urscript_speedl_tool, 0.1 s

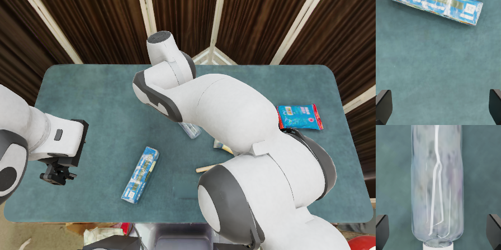R -38 773 389, 12 98 -17, -80 -1 -60, 85. L -285 541 122, 0 100 -2, -7 -2 -100, 85. Camera 847, 1 93 37, 100 -1 0

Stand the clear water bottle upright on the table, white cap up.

speedl(in_tool([-0.001, 0.000, 0.078, 0.00, 0.00, 0.00]), a=5) # right
rq_move(0) # right
speedl(in_tool([0.000, 0.000, 0.000, 0.00, 0.00, 0.00]), a=5) # left
rq_move(0) # left
